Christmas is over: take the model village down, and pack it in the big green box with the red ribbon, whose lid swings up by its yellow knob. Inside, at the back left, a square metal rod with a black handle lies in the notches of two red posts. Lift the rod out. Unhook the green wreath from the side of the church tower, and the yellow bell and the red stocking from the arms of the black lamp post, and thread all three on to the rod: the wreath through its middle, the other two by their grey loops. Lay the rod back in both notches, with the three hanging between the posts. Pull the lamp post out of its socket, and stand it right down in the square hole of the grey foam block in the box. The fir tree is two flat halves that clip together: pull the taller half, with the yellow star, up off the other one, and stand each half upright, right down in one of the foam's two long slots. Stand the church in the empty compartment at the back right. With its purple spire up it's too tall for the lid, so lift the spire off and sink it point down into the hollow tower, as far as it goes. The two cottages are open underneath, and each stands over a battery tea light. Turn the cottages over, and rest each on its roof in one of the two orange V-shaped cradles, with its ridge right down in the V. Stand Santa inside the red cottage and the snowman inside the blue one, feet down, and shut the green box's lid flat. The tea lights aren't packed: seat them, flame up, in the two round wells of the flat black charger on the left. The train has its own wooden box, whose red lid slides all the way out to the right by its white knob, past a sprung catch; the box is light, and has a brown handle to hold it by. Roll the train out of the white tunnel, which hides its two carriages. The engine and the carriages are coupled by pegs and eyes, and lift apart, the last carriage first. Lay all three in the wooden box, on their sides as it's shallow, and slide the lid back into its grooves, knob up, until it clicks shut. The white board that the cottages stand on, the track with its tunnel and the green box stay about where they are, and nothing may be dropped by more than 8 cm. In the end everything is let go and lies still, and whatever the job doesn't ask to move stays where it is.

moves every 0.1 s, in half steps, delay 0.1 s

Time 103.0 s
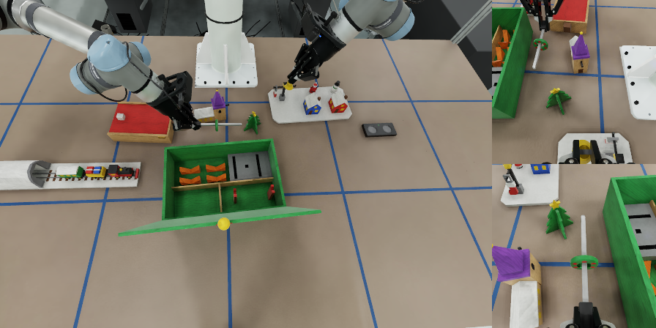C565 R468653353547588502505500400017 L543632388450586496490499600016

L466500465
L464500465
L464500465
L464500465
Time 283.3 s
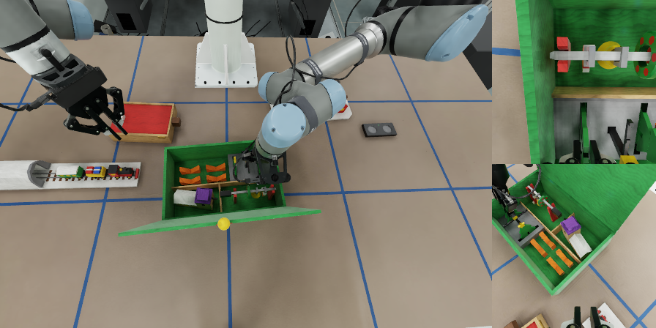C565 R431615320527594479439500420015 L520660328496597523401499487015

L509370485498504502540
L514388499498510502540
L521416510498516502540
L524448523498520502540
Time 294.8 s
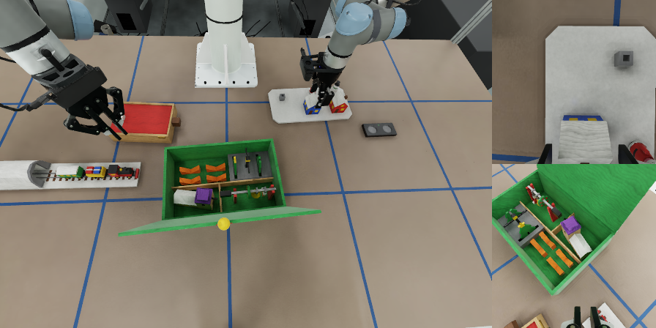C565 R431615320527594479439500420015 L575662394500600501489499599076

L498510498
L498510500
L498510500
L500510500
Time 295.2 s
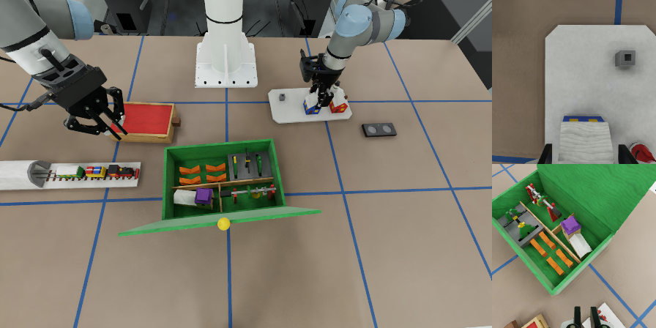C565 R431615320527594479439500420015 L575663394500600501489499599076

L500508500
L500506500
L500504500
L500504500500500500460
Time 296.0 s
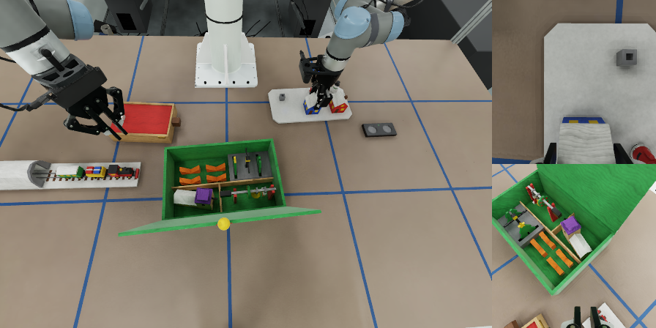C565 R431615320527594479439500420015 L575664394500600501489499599057

L500500500500500502460
L500500500500500500460
L500500500500500500460
hold
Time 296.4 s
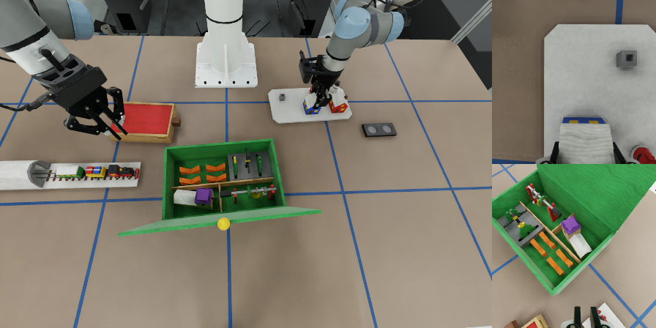C565 R431615320527594479439500420015 L575664394500600501489499599057

hold
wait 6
R510500502498498498540 L502488500
R517500505497496493540 L502476500
R527500509496494489540 L502464500
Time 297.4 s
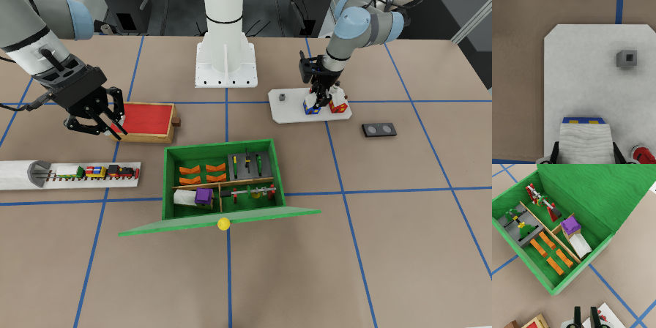C565 R431615320528594479440500420015 L575664394500600501489499599057

R532500512496492487540 L500454500
R532500512496494487540 L500454500
R536500513496492487530 L497454495499500504490
R540500514495492485518 L495454493499500506490
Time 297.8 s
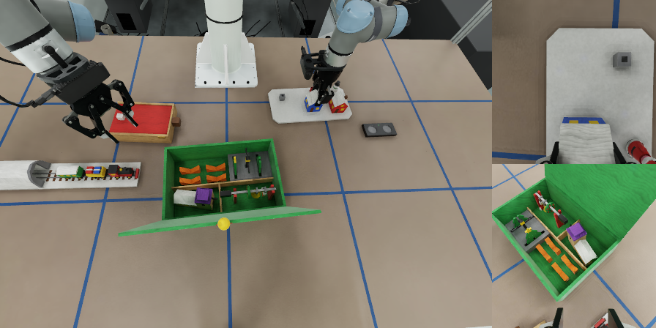C565 R435615321533592478442502419055 L575659394500600501489499599057

R544500514495492483518 L494456491498500510490
R546500517495490483506 L492456490498500510490
R548498517495490481500 L490456490498502512490
R546498517495490483500 L490458490498502512490
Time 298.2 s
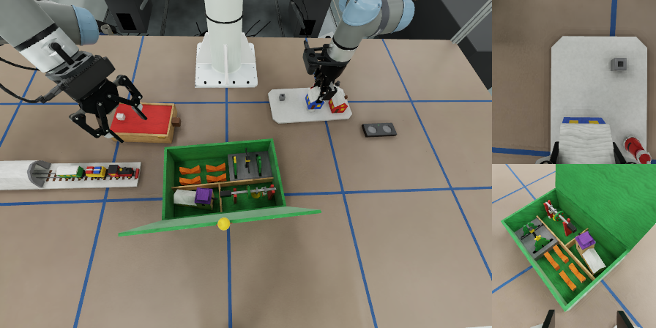C565 R441615322540589478445504416073 L575654393497600500489499599057

R546498517495490483500 L486462487499502514490
R546500517495492483500 L485466483499500516490
R548500517495492483500 L481470480498500520490
R548500517495492481500 L479474480498500522490
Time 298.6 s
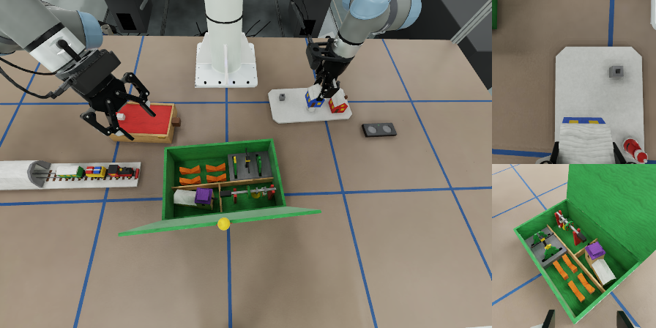C565 R446614324548585477449506414073 L573650391491600500489499599057

R548498517495490481500 L480476478498500522490
R546498517495490481500 L482478478498500522490
R546498515493490482500 L482478478498500522490
R548498515493490482500 L482478478498502522490
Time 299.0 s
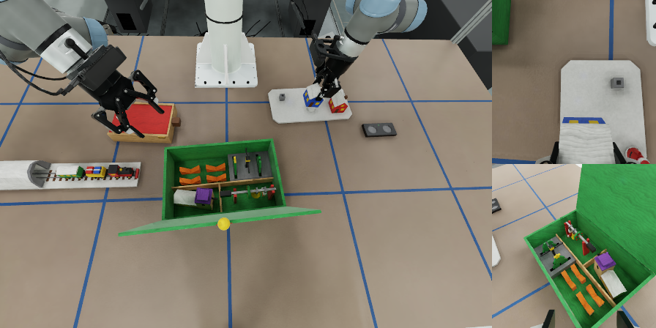C565 R452614326555580478453508412073 L570647388481598499489499599057

R548498515493490482500 L480478478498502522490
R550498517493490480500 L480478478498502522490
R550498517495490481500 L480478478498500522490
R548498517495490481500 L482478478498500522490
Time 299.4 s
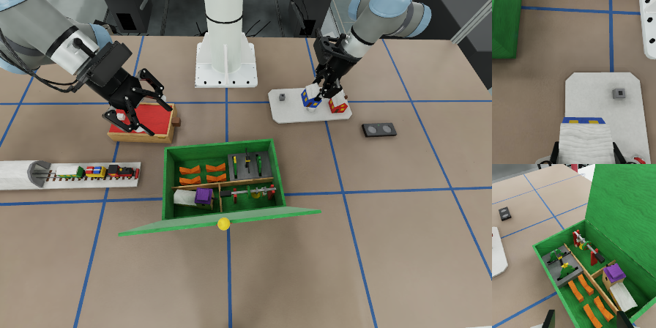C565 R457614328562575478457509410073 L568645386472596498490499600057

R548496517495490481500 L482478478498500522490
R548496517495490481500 L482478478498500522490
R550496517495492481500 L480478478498500522490
R550496517495492481500 L480478478498500522490
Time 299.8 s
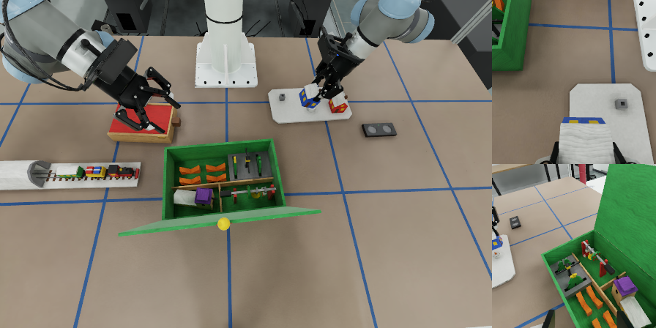C565 R463613330569570479462510408073 L566642383464593498490499599057

R550498517493490480500 L478478478498502524490
R548498517493490482500 L478478478498502522490
R548498517493490482500 L480478478498502522490
R548498517495490483500 L480476478498500522490
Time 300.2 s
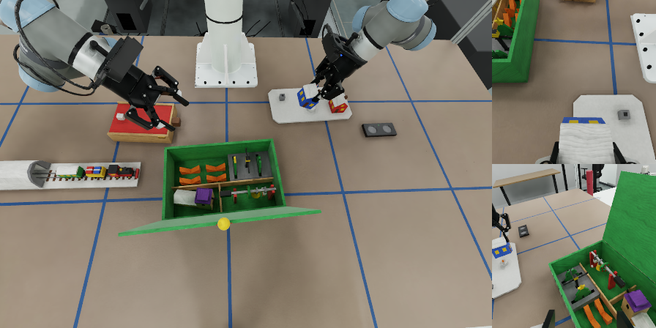C565 R469613332574564480466510406073 L563640381455589497491499600057

R550496517495490481500 L480476478498500522490
R550496517495490481500 L478476478498500524490
R550496517495490481500 L478476478498500524490
R548496515495492481500 L478478478498502522490
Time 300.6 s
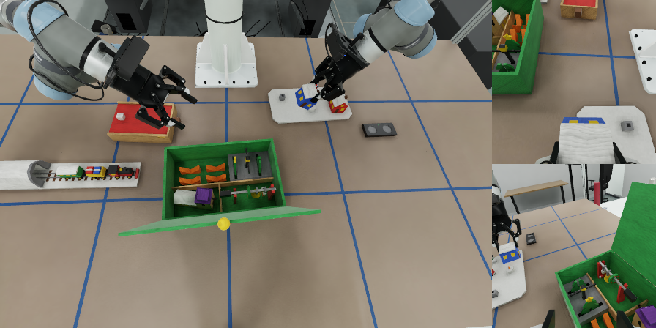C565 R474612334580557482471511405073 L560637378447585496491499600057

R548496517495492481500 L480476478498502522490
R548496517493492480500 L480476478498502522490
R550498517493490480500 L480476478498500522490
R550498517493490480500 L480476478498500524490
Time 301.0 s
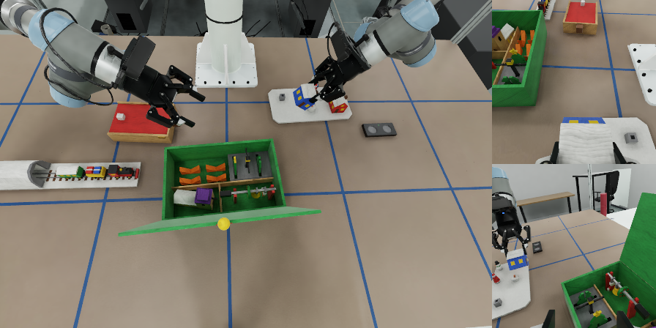C565 R480612335585550483475511404073 L558635376439579496492498600057

R550498517493490480500 L478476478498500524490
R548496517495490483500 L480478478498500522490
R548496517495490483500 L480476478498502522490
R548496517495490483500 L480476478498502522490
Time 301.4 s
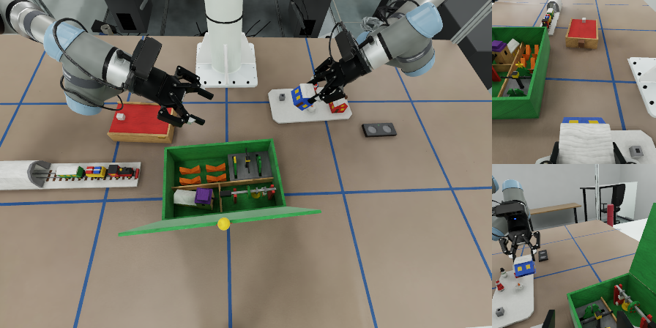C565 R486611337589543486480510403073 L555632373432573495492499600057

R548496517495490483500 L480476478498502522490
R550496517493490480500 L480476478498500524490
R550496517493490480500 L478476478498500524490
R548496517493490480500 L479476480498500522490
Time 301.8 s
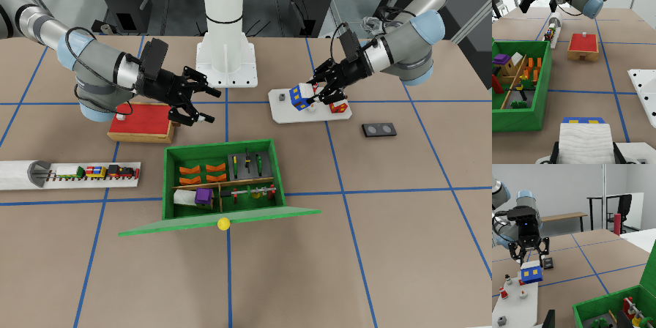C565 R491611339593536489485509402073 L553629370425566495492499600057

R548496517495490481500 L480476478498500522490
R547496519495490481500 L480476478498502522490
R547496519495490481500 L480476478500502522490
R547496519495490481500 L480476478500502524490
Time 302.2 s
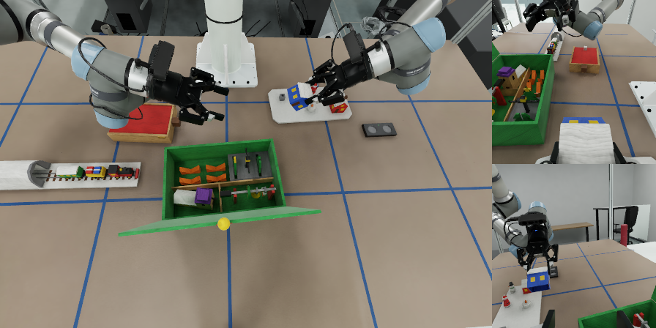C565 R497610341596528492489508401073 L551627368420559495493499600057

R549496519493490480500 L480476478498500524490
R548496517493492482500 L480476478498500522490
R548496517493492482500 L480476478498500522490
R548496517493492482500 L480476478498500522490
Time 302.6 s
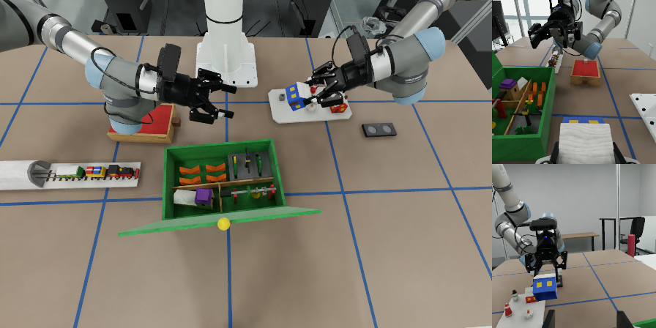C565 R503610343598521495494506400073 L548624365414551495493498600057

R548496517495490481500 L480476478498500522490
R547496519495490481500 L480476478498500524490
R549496519495490481500 L480476476498500524490
R545496519495490483500 L480476478498502522490
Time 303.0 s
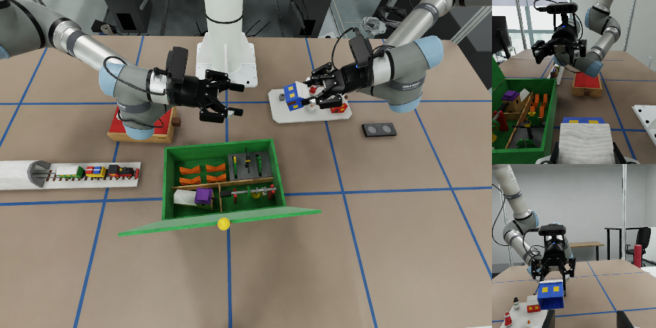C565 R508609345599513498498504400073 L546621363410543495493498600057

R546496517495490483500 L478474476498502524490
R544496516495492483500 L476472473497502526490
R542496516495492483500 L477470471497500528490
R540496515495492485500 L477470471497500528490
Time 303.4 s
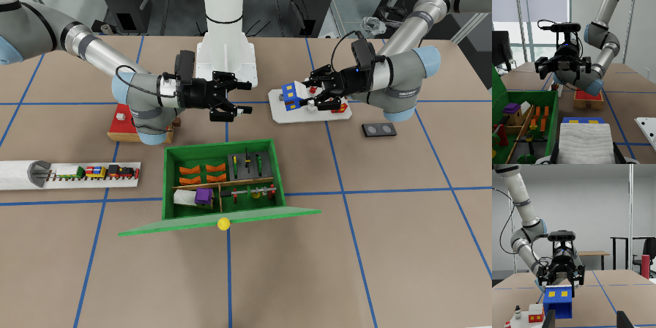C565 R513609347600506502502502400073 L543619360406533495494499600057

R534498514496494487500 L478472476497500526490
R524498511496494491500 L480474476498500524490
R517500507497496493500 L482476478498500522490
R509500504 L481478480498500520490
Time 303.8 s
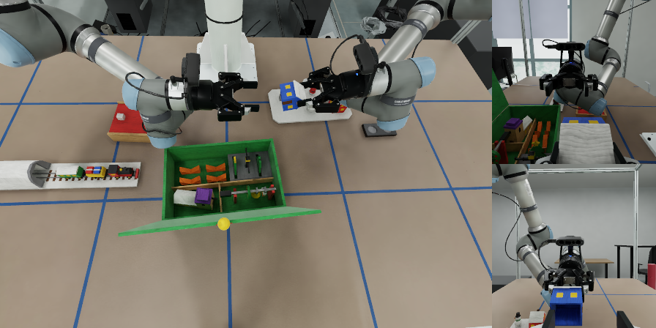C565 R517609348600501504504500400073 L540615357403523495494499600057

R506500503 L483480483498500520490
R504500503 L484482485499502518490
R504500503 L486484485499502516490
L486484487499502514490
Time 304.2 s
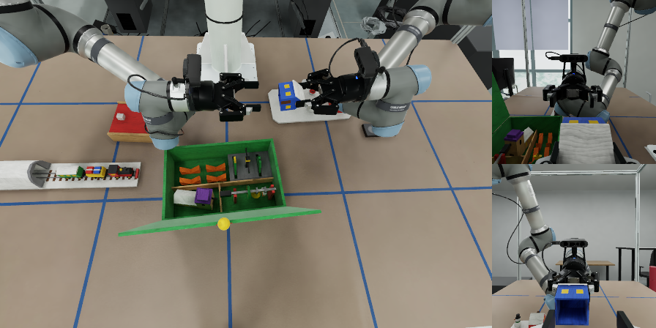C565 R517609348600500505505499400073 L539613355401515495495499600057

L488486488500500512490
L490486490500500512490
L491490492499500508490
L491492494499500508490
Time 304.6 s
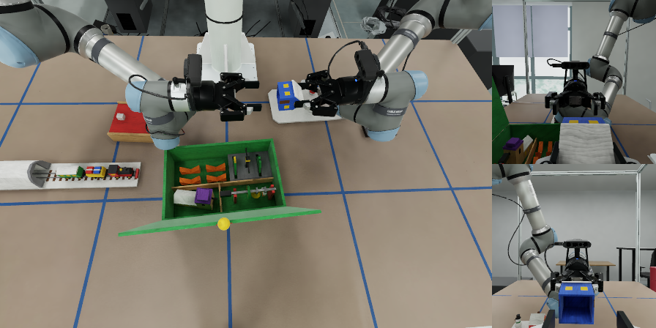C565 R518609348600500505505499400073 L537612353401510495495499600057

L493492495499500508490
L493492495499500508490
L493492495501500508490
L493492495501500508490
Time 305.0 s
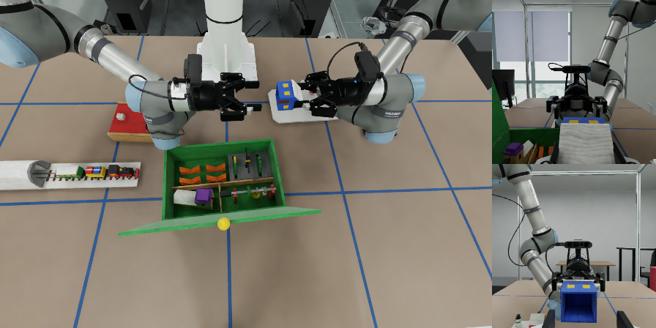C565 R518609348600500505505499400073 L537611352400507495495500600057

L493494495501500506490
L493494495
L493494495499500506490
L494494497
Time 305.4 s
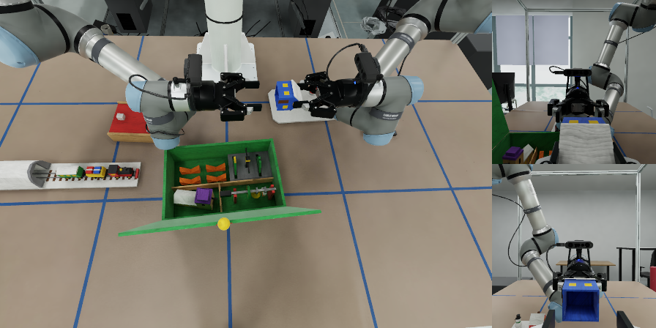C565 R518609348600500505505499400073 L536610352400505495495499600057

L494494497499500506490
L494494497499502506490
L494494497499502506490
L492494497499502506490
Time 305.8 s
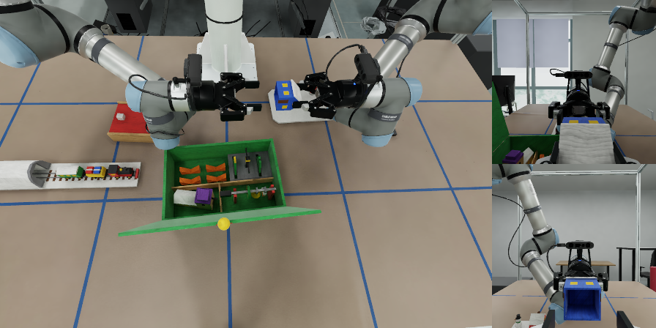C565 R518609348600500505505499400073 L536610351400503495495500600057

L493494495501500506490
L495494495
L496496497
L496496499
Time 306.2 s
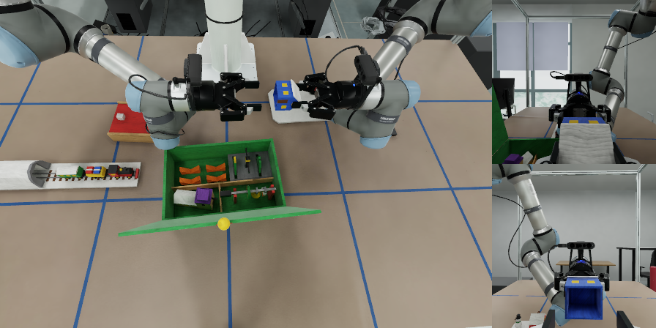C565 R518609348600500505505499400073 L535609350400501495495499600057

hold
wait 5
R510500500
R518500501
R526498501
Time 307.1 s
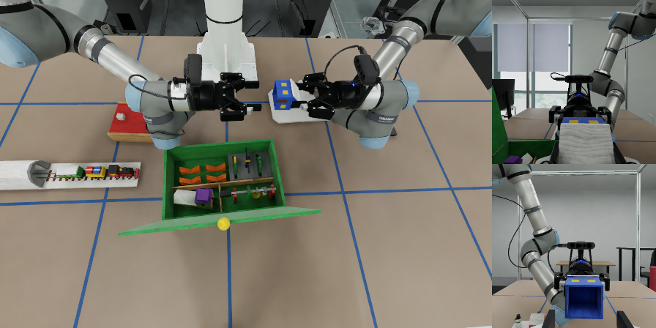C565 R518609348600500505505499400073 L534608351400500495495499600057

R532498502
R530500503
R528502503
R528502503
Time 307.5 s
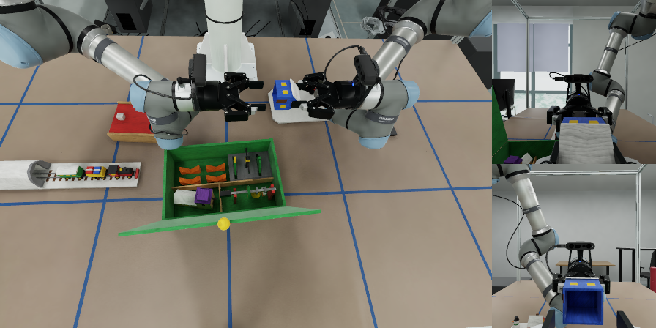C565 R521608348600500505505499400073 L534609351400500495495499600057

R526502505
R526502505
R524502504
R522502504
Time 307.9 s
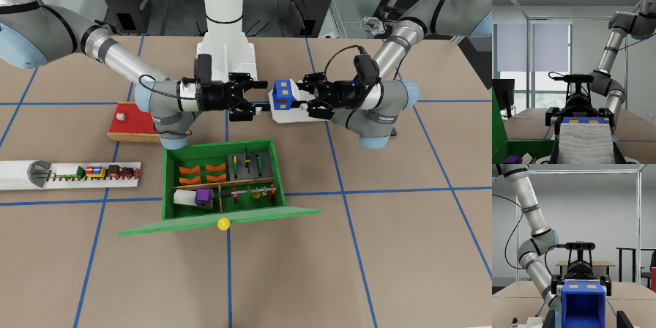C565 R524608348600500505505499400073 L534609351400500495495499600057

R520502504
R518502503
R518500503
R516500503
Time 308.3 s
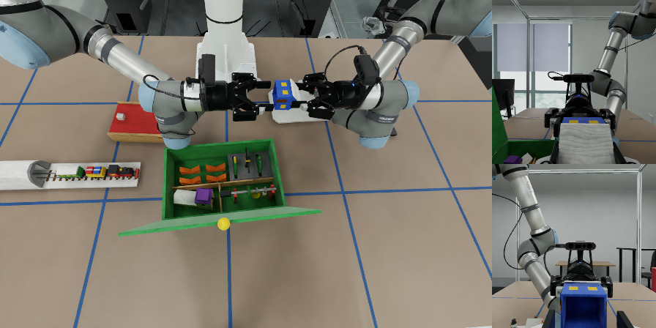C565 R526608348600500505505499400073 L534609351400500495495499600057

R516500503
R514502503
R513502505
R511502504
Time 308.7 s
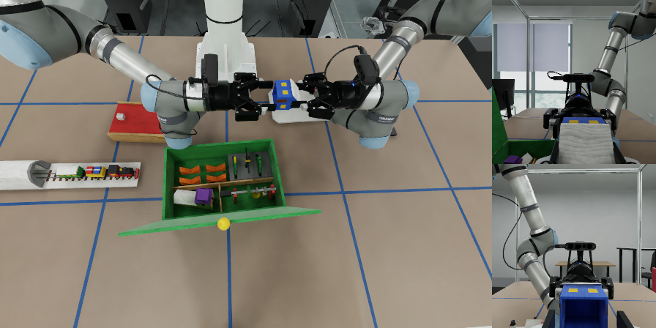C565 R527608348600500505505499400073 L535609351400500495495499600057

R511502504
R511502504
R511502504
R512502502
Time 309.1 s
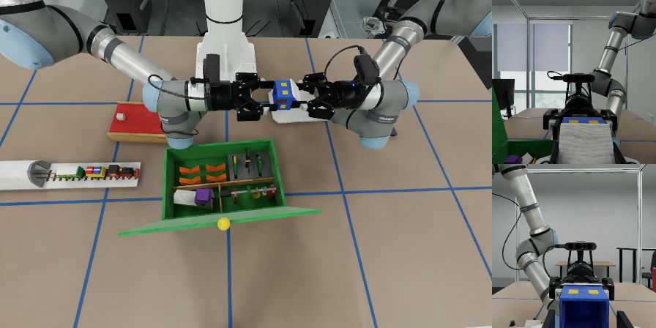C565 R528608349600500505505499400073 L535609351400500495495499600057

R512502502
R512502502
R511502504
R509500504
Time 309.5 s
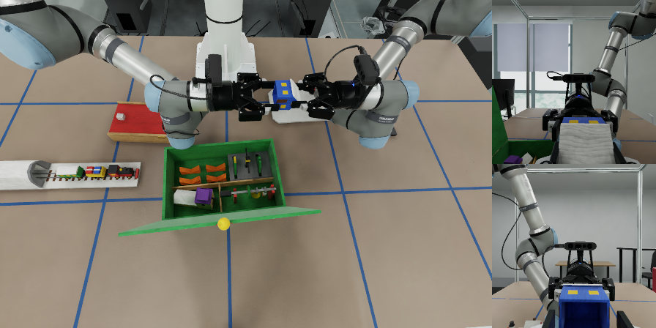C565 R529608349600500505505499400073 L535609351400500495495499600057

R508500503
R506500503
R506502503502500500460
R504502503502500500460
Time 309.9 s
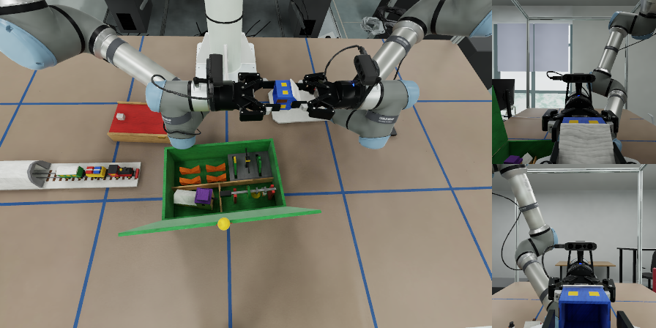C565 R530608349600500505505499400073 L535609351400500495495499600057

R504502503502500500460
hold
R502500502500500500460
R502500500500500500460
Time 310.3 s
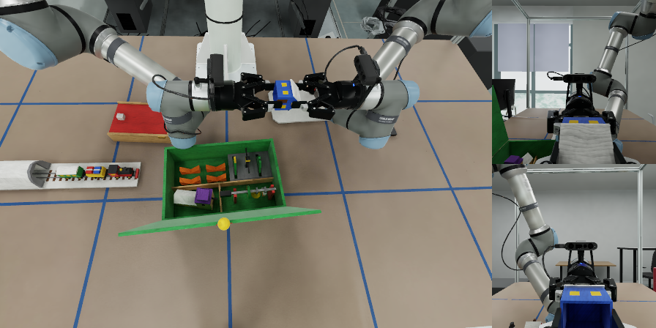C565 R530608349600500505505500400057 L535609350400500495495499600057

R502500500500500500460
R500500500500500500460
hold
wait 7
L500500500498500500519
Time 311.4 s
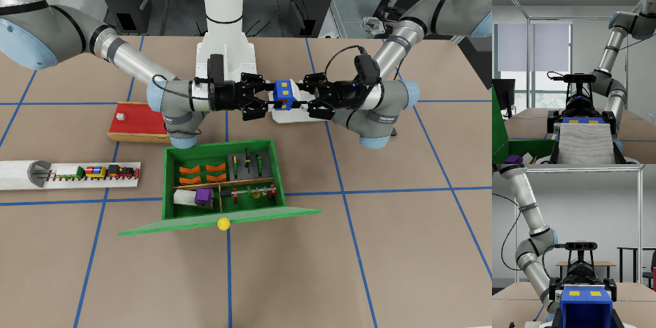C565 R530608349600500505505500400056 L535609350400500495495499600057

L500500500498500500519
L500500500498500500519
L500500500500500500519
L500500500500500500519
